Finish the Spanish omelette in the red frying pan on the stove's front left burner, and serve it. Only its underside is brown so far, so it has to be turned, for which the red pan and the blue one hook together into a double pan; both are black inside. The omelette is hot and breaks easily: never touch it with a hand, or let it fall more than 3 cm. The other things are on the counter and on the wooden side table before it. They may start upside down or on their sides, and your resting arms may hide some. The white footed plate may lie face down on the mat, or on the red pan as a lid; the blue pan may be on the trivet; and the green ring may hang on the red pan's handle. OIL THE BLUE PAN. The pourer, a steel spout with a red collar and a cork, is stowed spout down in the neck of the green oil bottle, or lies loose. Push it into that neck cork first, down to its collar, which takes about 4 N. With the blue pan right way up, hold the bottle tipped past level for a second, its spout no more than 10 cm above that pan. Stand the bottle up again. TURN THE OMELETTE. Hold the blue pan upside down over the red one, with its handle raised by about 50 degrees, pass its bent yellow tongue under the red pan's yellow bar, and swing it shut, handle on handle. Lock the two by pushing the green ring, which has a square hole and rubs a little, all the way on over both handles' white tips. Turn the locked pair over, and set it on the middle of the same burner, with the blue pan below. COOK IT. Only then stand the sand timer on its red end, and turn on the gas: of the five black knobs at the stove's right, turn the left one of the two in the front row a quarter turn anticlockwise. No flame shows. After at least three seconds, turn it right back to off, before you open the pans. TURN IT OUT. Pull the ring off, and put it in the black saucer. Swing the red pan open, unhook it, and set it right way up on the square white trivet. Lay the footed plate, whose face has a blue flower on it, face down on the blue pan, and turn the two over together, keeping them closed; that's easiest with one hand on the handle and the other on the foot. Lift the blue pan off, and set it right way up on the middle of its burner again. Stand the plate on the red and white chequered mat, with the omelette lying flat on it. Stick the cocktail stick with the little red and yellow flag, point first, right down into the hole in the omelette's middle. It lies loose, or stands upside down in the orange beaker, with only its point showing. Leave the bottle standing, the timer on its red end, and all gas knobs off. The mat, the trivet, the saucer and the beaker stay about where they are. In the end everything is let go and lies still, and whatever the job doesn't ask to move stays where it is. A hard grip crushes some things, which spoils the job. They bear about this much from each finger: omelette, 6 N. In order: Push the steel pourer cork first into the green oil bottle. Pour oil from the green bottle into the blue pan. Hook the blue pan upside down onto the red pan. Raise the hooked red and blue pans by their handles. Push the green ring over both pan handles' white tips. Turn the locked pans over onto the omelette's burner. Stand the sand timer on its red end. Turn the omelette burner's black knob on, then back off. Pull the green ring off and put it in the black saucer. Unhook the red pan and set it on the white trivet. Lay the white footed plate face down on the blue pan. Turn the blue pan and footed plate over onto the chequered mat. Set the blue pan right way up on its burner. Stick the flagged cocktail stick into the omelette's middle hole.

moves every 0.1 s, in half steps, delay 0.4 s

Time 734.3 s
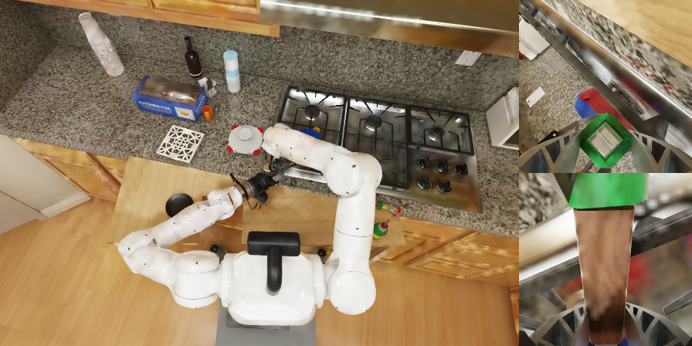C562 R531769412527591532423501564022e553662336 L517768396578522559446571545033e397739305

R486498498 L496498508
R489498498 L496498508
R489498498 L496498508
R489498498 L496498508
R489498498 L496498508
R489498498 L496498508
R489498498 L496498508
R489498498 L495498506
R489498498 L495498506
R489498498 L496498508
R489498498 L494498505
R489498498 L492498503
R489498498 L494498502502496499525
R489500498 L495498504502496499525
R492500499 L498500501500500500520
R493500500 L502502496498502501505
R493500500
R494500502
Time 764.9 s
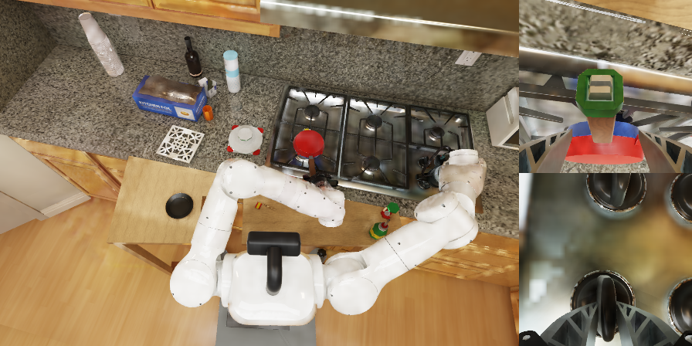C562 R668774384516594529599485493014e608673310 L548761388497568574400500496048e480675340

R500500500494466489500
R498500501493464490504
R498500501493464490500
R498500501494466489500e502500496
R497500500494466489500e502500493
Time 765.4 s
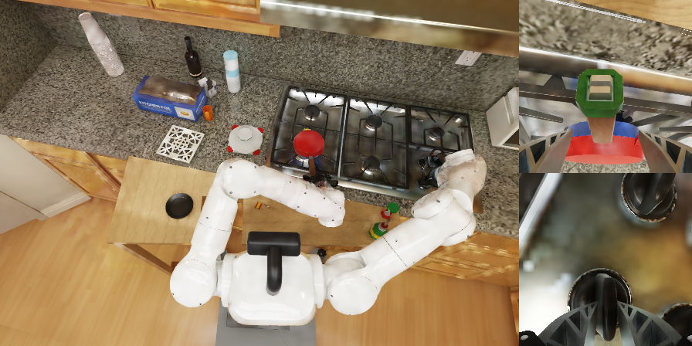C562 R668774384516594529594476525016e607673311 L548761388497568574400500496048e480675340

R497500500494466492500
R497500500494466492500
R497500500493466490500
R497500500493464490500
R497502500493464490500
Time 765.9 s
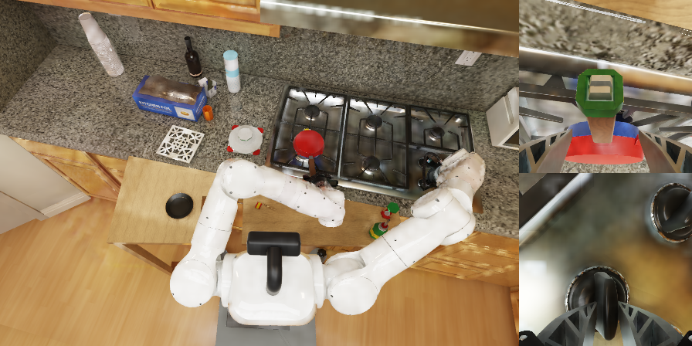C562 R669774384516594529578470554016e606672312 L548761388497568574400500496048e480675340

R497502500493466490500
R497502500493466490500
R497502500493464490500
R497502500493464490500
R496502498493464490500e502500496
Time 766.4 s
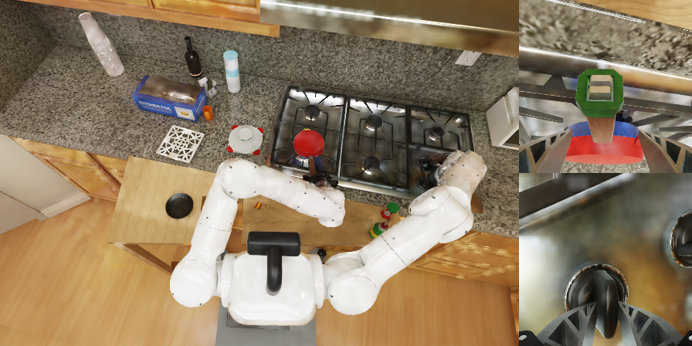C562 R669774384516594529554467577016e605672313 L548761388497568574400500496048e480675340

R496502498494470492500e504500495
R496502498495474494500
R496502498496484498500
R495502496
R495502496
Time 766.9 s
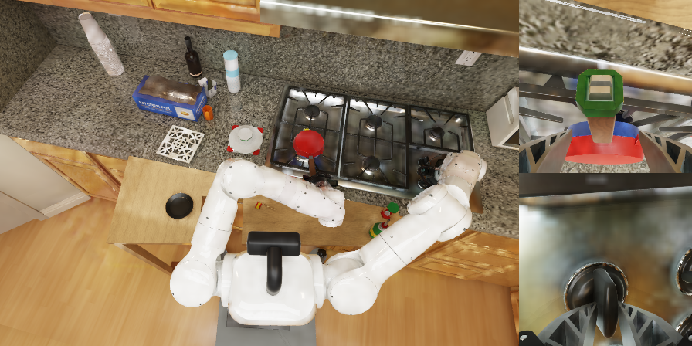C562 R670774385517594529525467591016e605671314 L548761388497568574400500496048e480675340

R495502496
R495502496
R495502496
R495502496
R495502496
R495502496
R495502496
R495502496
R495502496
R495502496
R495502496
R495502496
R495502496
R495502496
R495502496
R495502496
R495502496
R495502496
R495502496
R495502496
R495502496
R495502496
R495502496
R495502496
R495502496
R495502496
R495502496
R495502496
R495502496
R495502496
R495502496
R495502496
R495502496
R495502496
R495502496
R495502496
R495502496
R495502496
R495502496
R495502496
R495502496
R495502496501512504500
R495504496503524510500
R494504495504530512500
R495504496506532511500
R495504496506532511500
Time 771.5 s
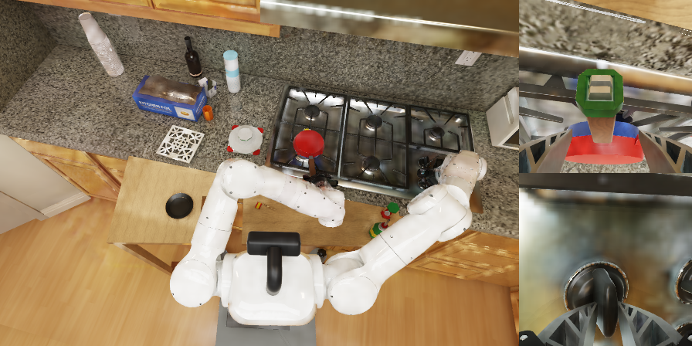C562 R670774385517594529523468592016e605672313 L548761388497568574400500496049e480675340

R495504496504532512500
R495504496504532512500
R495504496504532512500
R495504496506532511500
R496504498506532511500
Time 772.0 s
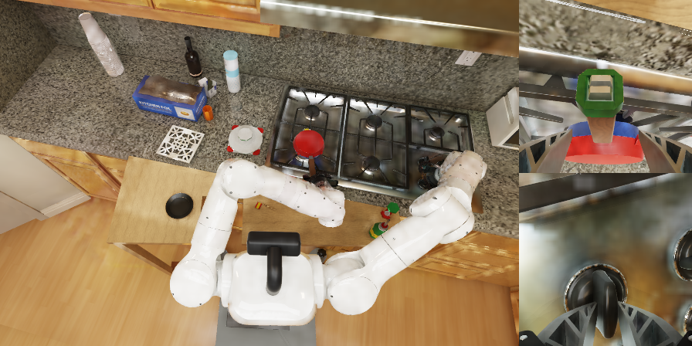C562 R669774384516594529552467579016e606672312 L548761388497568574400500496049e480675340

R496504498506532511500
R496504498504532512500
R496504498504532512500e512510486
R496504498506532511500e514508485
R496504498506532511500
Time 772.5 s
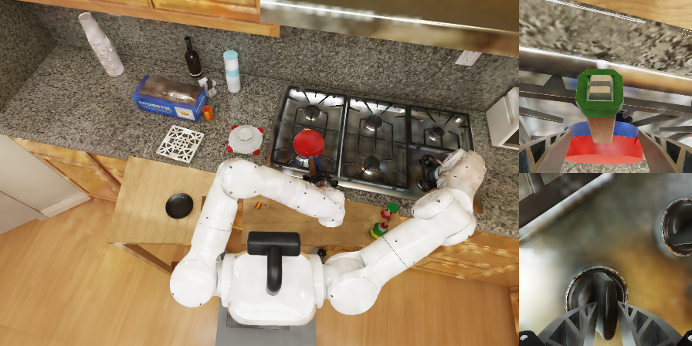C562 R669774384516594529576469557016e607672311 L548761388497568574400500496049e480675340

R496504498506532511500
R496504498506532511500
R496504498506532511500
R496504498506532511500
R496504498506534511500
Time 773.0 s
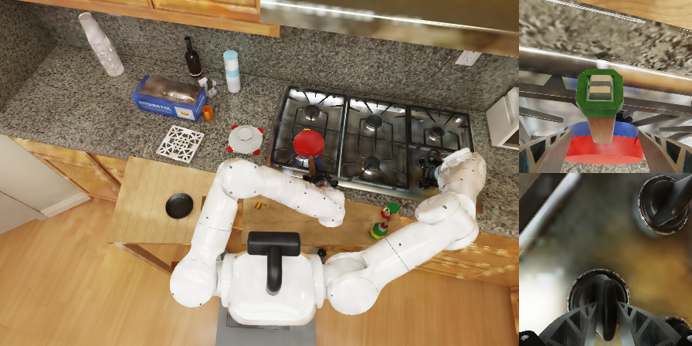C562 R668774384516594529592475530015e609674309 L548761388497568574400500496049e480675340

R496504498504534512500
R496504498504532512500
R496504498506532511500
R496504498506532511500
R497504500504528509504
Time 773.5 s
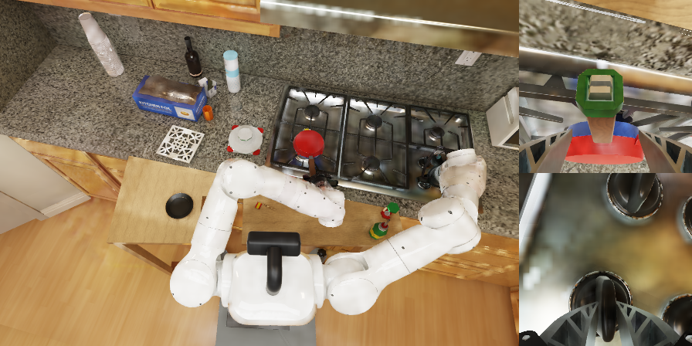C562 R668774384516594529599483500014e611675307 L548761388497568574400500496049e480675340

R497504500503526508500
R497504500502514506500
R497504500
R497502500
R497502500
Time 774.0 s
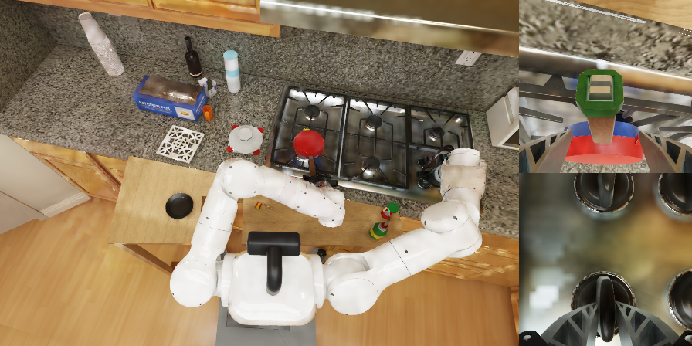C562 R668774384517594529596492472014e612676305 L548761388497568574400500496049e480675340

R497504500
R497504500
R497502500
R496502498
R497504500
R497504500
R497502500
R497502500
R497502500
R497502500499496498500 L483488478498500491500
R497502500498492497500 L466474458498502481500
R497504500499492498500 L472476459498504484500
R497502500498496501521 L474480455497506482500e445462493
R497502500498498501521e491492512 L467474450498506474500e427460492
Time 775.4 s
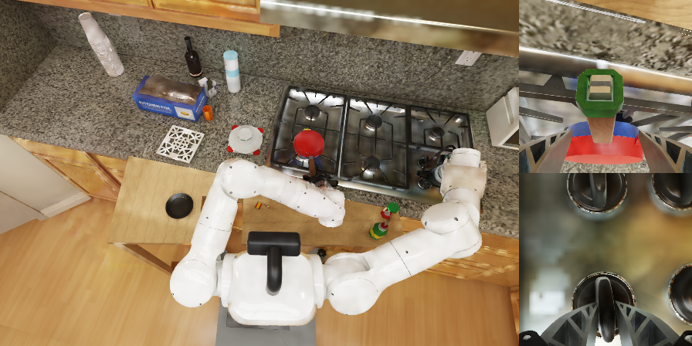C562 R668774384516594529596492471014e612677305 L546760387498568573400502495049e477673340

R504496499500500497512e490490510 L469474461500504480500
R513496498 L477488462496506478500
R510494500 L482488466494506469500
R501466494 L484498469493506470500
R498440481 L491504474492506473500
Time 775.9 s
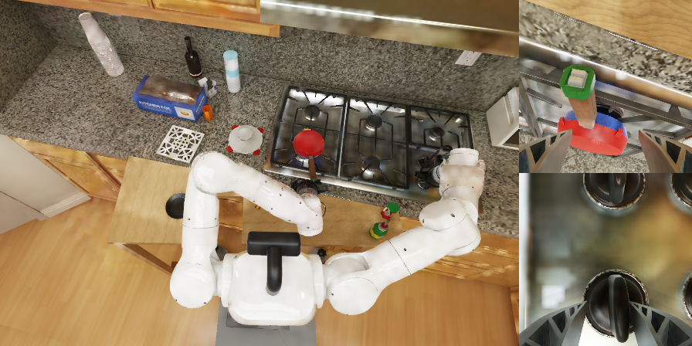C562 R666775384514595529597493475033e611675306 L538754376513568572402521497049e460668341

R493446488 L494504482494504479500
R474460485507502500507 L498510491494504482500
R454462479513504500507e489444436 L503512498493504480500
R439460478516504501500e482440429 L500516497493502480500
R465478483507502500500 L501512494494502489500e469542508
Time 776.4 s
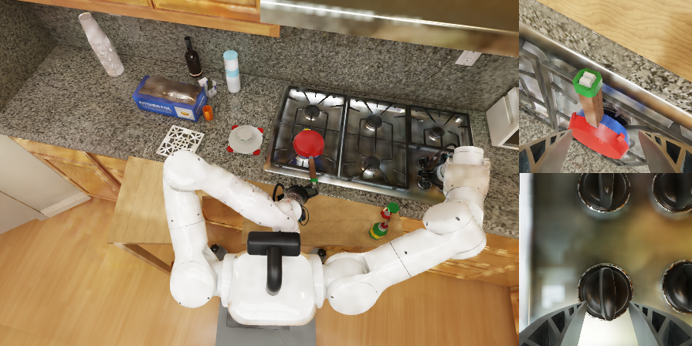C562 R666766382516594529596491475033e610670301 L535752371533565568411545500049e443672343

R459490485511502502511 L508518504494502489500e473550510
R447486482519506498510 L520520513494504482500
R429484478522506499505 L519526518491502482500
R447494482514504502500 L511522514493500488500
R450494483514504502500 L511516514496500491500
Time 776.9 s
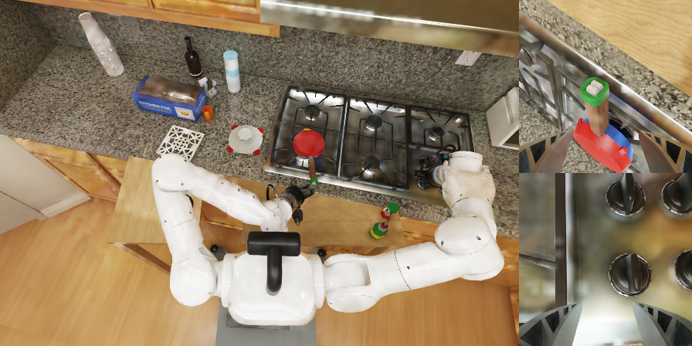C562 R655759379517590539596494472044e608661287 L537754371545562564419558500049e433682345

R444486482519506498500 L514518515496502491500
R432486479520506500500 L513520518494502489500e480550500
R451496481514506502500 L505516514497500492500e484542499
R452496486511504502500 L502506506
R442490489514504502500
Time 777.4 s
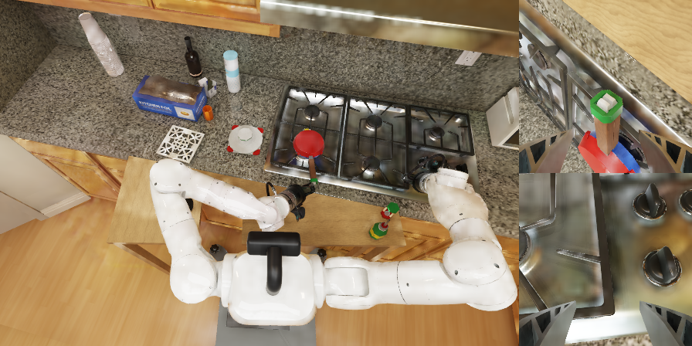C562 R640754376520582554595498468049e604655273 L542758375554559560427568499049e428692346

R430490490517504502500e491502454
R453498487511504502500e497508465
R451500494508500504500
R444496502509500506500
R432494506509498506500 Le494514499
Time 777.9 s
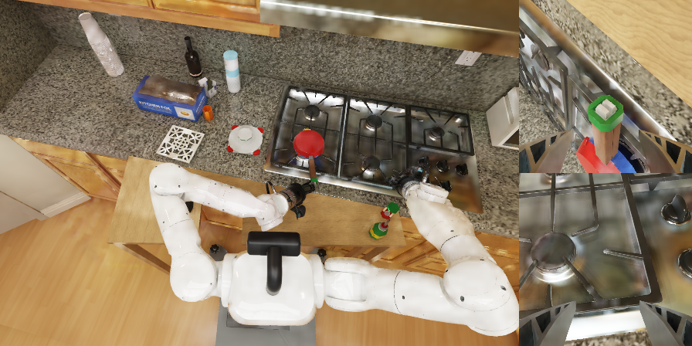C562 R625751375521574565594503466049e600652264 L542761376556558559429570498049e426698346

R454496502507500502500 Le494516499
R456502508504498505500
R446502518502494506500
R437502522502492506500
R460504513501496504500
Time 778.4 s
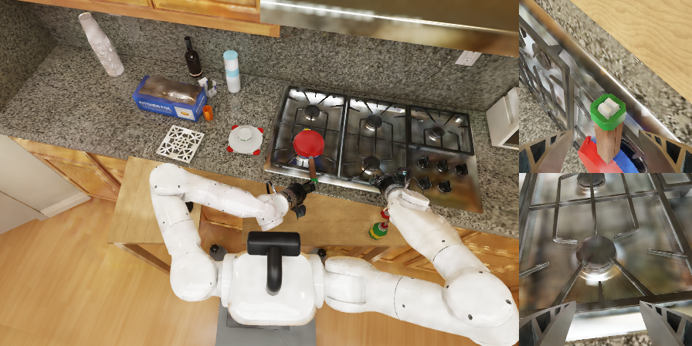C562 R610749376516569570595508470049e601654260 L542760376556558559429570498049e426699346

R461508514498494504500e521518514
R451508521495492504500e529526526
R443506527495490504500
R466506518496494505500 Le496516498
R466510515492496503500 Le494516499
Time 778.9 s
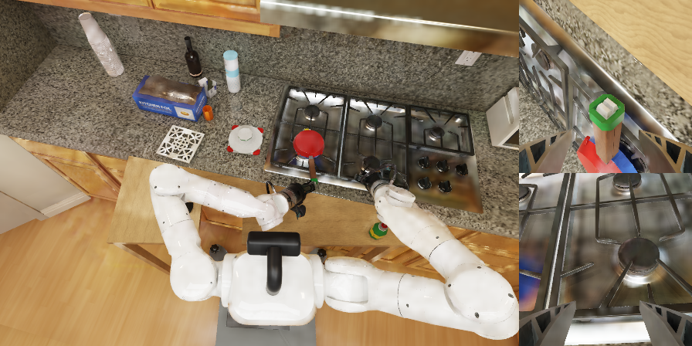C562 R596750382508569572597512478049e605657264 L542760376556558559429570498049e425700346

R453512520490494500500
R441512524490490500500
R464512515493494500500
R464514512489496498500
R451520514484494495500
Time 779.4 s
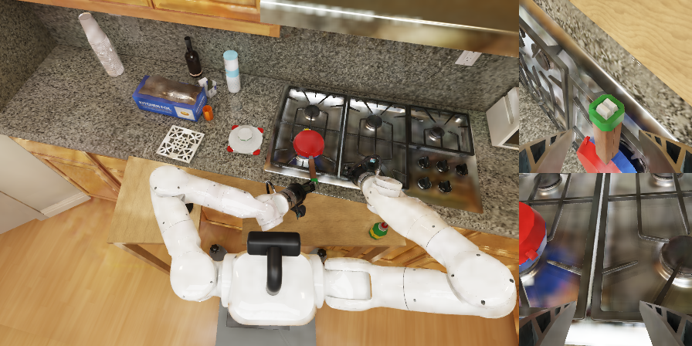C562 R581751388499573569598513488049e609661273 L542761376556558559429570498049e425701345

R440518520484492495500e474482579
R463516510488496497500e481488554 Le496514498
R463518510486496495500 Le496516498
R456522511482496493500
R456518511484496492500
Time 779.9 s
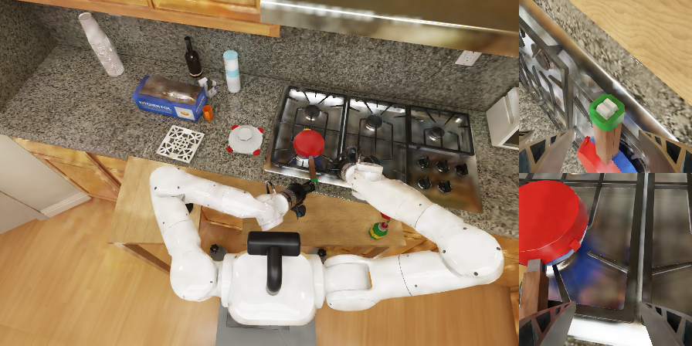C562 R567754393495580560599509495049e607660289 L542760376556558559429570498049e425702345

R469516508487496492500
R484512505492498496500e484502532
R488510504493500498500e491506524
R487510502492500496500
R488510504492500496500
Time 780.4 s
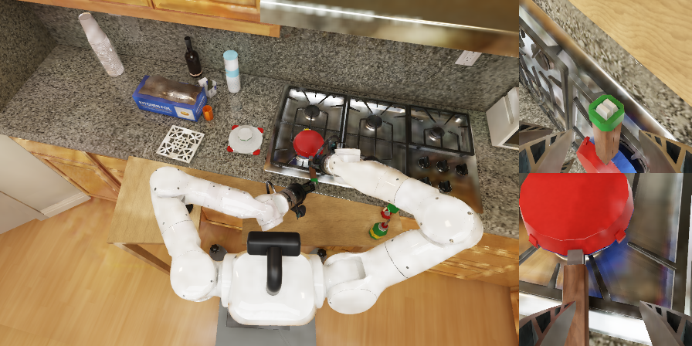C562 R555757396496587550600504501049e599656303 L542760376556558559429570498049e424703345

R492510503493502498500 Le496514498
R494508502495502496500e496508518 Le496516498
R493508500e499510516
R493510500494500499500
R496508501493500498500
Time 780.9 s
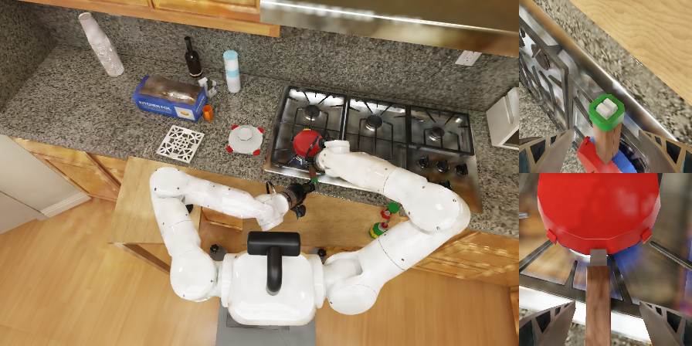C562 R550758398497589545600502503049e594656310 L542760376556558559429570498049e424704345

R500506500
R503506498
R508506497
R508506497
R508506497
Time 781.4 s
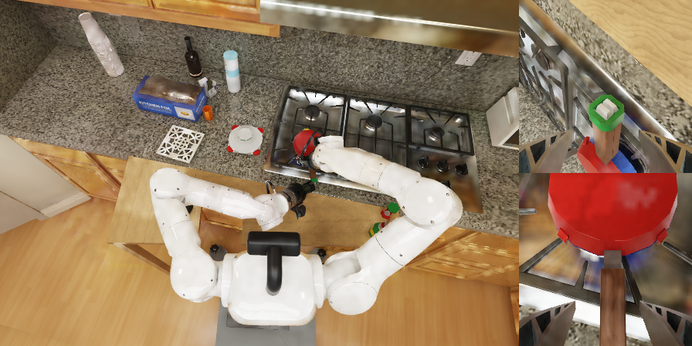C562 R547759398497591542600501505049e593657313 L542760376556558559429570498049e424705345

R506504498
hold
hold
hold
hold
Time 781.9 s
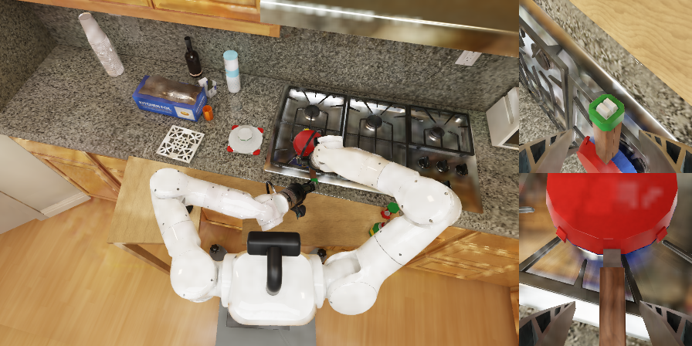C562 R548760398498591542600500504049e592657314 L542760376556558559429570498049e424706345

hold
R502526513502500499500 L512514513
R504552529503498498500 L526528528
R504542519 L518524524
R504528515 L514522522
R500528520e507528522 L521524524
R501520512500500500460e509526516 L518526524
R499504506501502502460 L514522522
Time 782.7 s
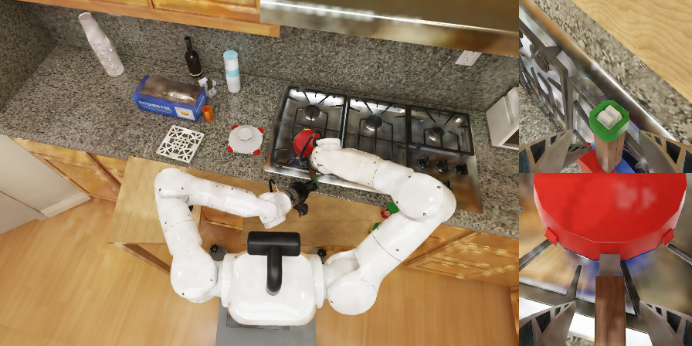C562 R548767401499590543600499505049e591659318 L545764380556558559429570498049e427708346

R498498504501500502466 L508512511500498500460
R500500503500500500479 L501506504500498500460e503512500
R500498503500500500479 L500502500500500500465e499510498
R498498501500500500479 L502500499500500500467
L502500499500500500467
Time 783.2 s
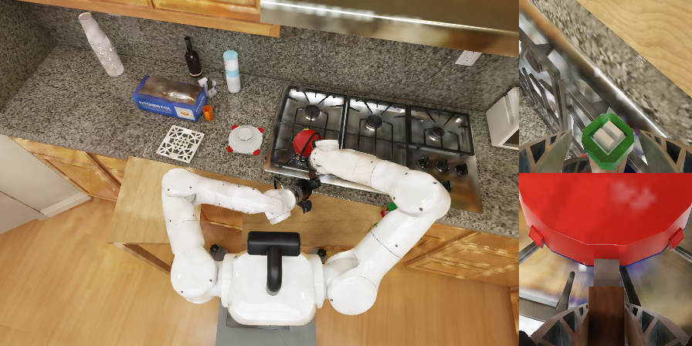C562 R548770403499590543600499504022e592663320 L550768384556558559429570498035e431711347

L502500499500500500467
hold
hold
hold
hold
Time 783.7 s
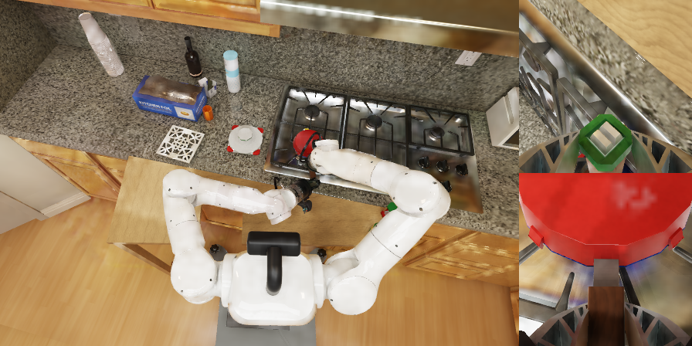C562 R549770403499590543600499504022e592663321 L550768384555558560429570498033e431712347

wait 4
L500500490
L501500482
L502500476
L502500476
Re510512500 L502500483
Re513514500 L500500487
R504502499 L497498490e499514498
L498498487e498516497
R503502500 L499500486
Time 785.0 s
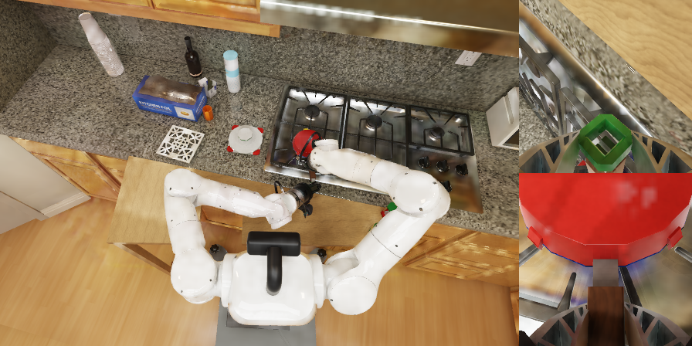C562 R548770404499590543600499505022e592663321 L550769379556558559429570498033e432712348

L499500488
L500500493
hold
hold
hold
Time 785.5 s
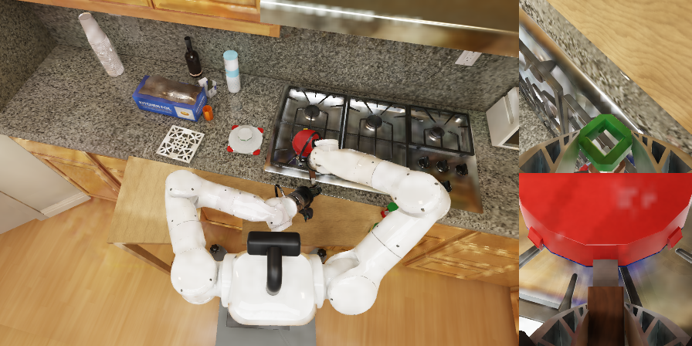C562 R548770404499590543600499505022e593664321 L550768376556558560429570498033e432713348

hold
L490496490487494500490
L482492479473490498490
R502500499500500500525 L484480475468488497490
R502500499500500500525 L484482475465488496490
R499500498500500500520 L485480476466488495490e487518492
L482482476468488497490
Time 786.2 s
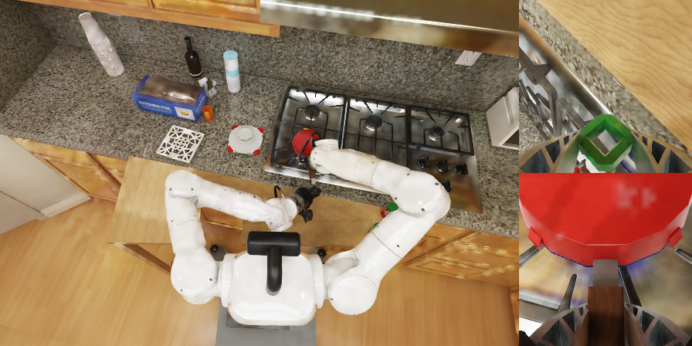C562 R548770404499590543600499505022e593664321 L548768373553564556429570488033e432714347

Re510510500 L482482476466488495490
Re510512500 L480480480466486495490
R498500494513498500500 L477482480466484495490
R498498491527498502500 L476482481466486495490
R498500481530500503500 L465486483467486492490
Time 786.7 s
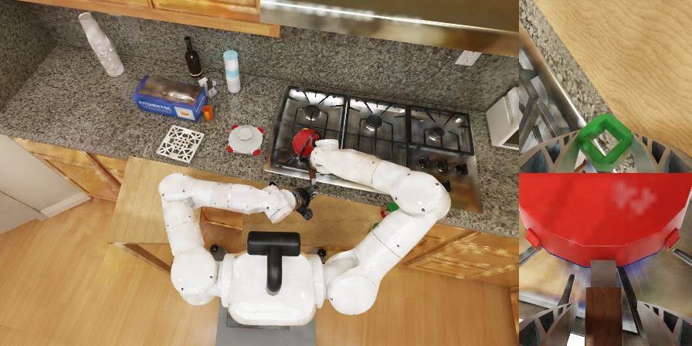C562 R549770404500590543600499504046e595665320 L543765365550578538433562459033e428717345

R497498480531500502500 L458486487469484488490
R497498482533498500500 L446488485471482484490
R497500482531498502500 L440488487472482483490
R497500482528500504500 L435492493478484481490
R497500482527500502500 L433494497482484479490
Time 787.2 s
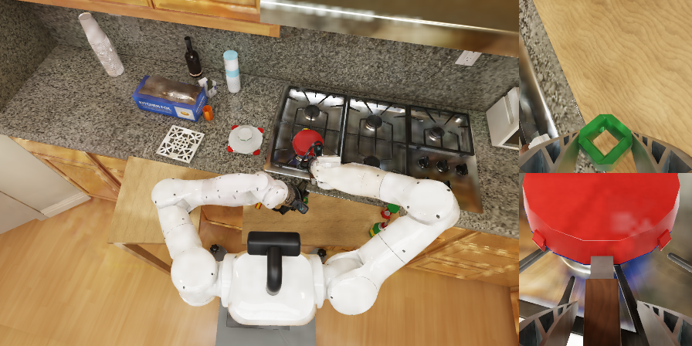C562 R549769403498578563600499504046e600668316 L534762359551584518443548433033e420720340

R498500487520500500500 L446496498487488482490
R498502487517500502500 L445496503492488483490
R498498491520500503500 L436498505494486482490
R500502487520502503500 L432500509494486482490
R500502490518502501500 L434500509496488481490
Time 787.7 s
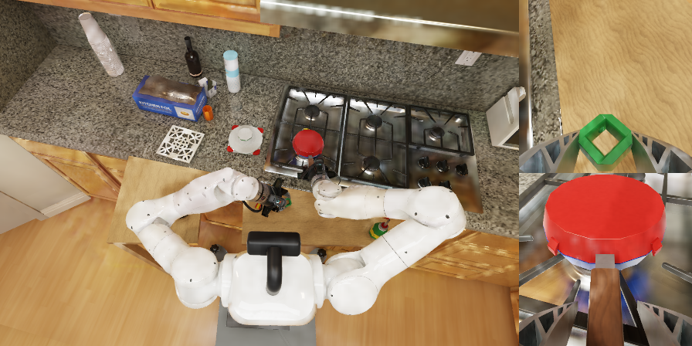C562 R548768400497559581600499505046e604672314 L518761357562578510461541417033e401725322

R501502492513500500500 L430502513498486481490
R501502492513500500500e502524513 L430506513498486481490
R502500496508502501500e504520509 L456506508499490488490
R502504496 L453506510499490488490
L441502511500490483490
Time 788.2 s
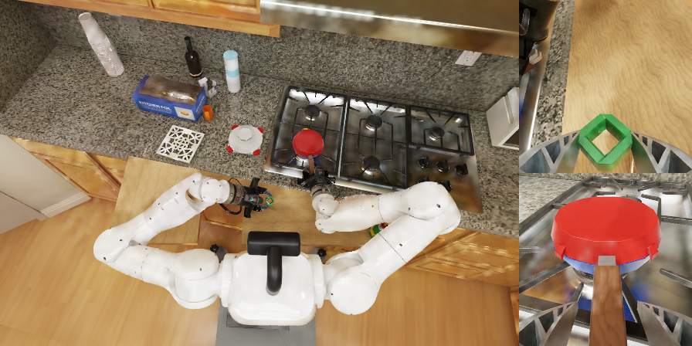C562 R548767398495544590600499506046e603675318 L501761359573566515479543412033e387717300

L423512517498486484490
L451510511498490491490
L450510510498490491490
L440504510499488486490
L422512516496484485490e508450484
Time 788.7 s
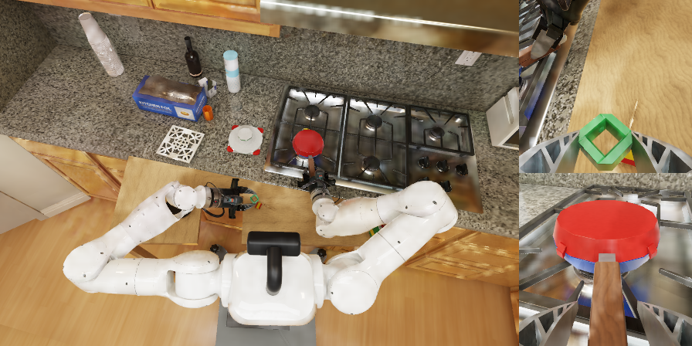C562 R548767397496541591600499505046e603677319 L487761361581555521493545411033e383700284

L452508509496490491490e506470495
L449510508495492494490
L439502508497490490490
L420514513494486489490
L450508510495490494490
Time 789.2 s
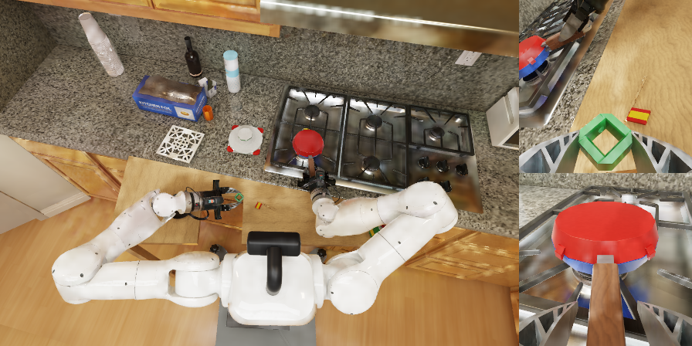C562 R548767397496541591600499505046e604677319 L473763363584547528506543410033e384689279

L448510507495492496490
L436506505492492493490
L420514507491488494490
L448510507495492496490
L450512503492494499490
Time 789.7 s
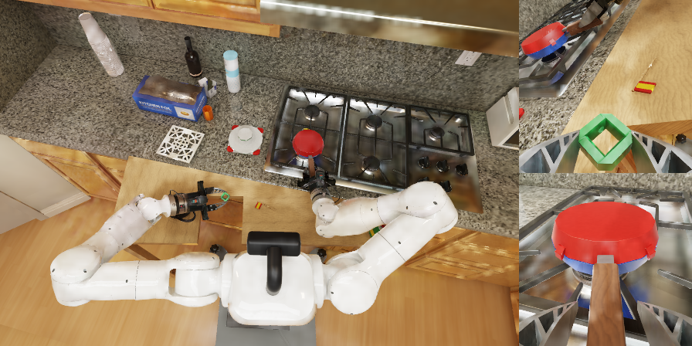C562 R548767397496541591600499505046e604677319 L460764364586541532516539409033e384686278

L437510499487492500490
L421514501486490501490
L447508502491494502490
L450510500490496503490
L439512495482496503490
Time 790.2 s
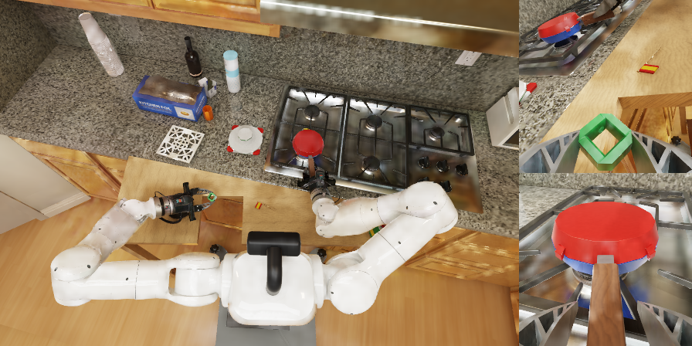C562 R548767397496541591600499505046e604677319 L445766365585541534523529407033e385686279

L423514497479494506490
L450506500488496504490
L450508500488496504490
L439510495481496504490
L423512497479494508490
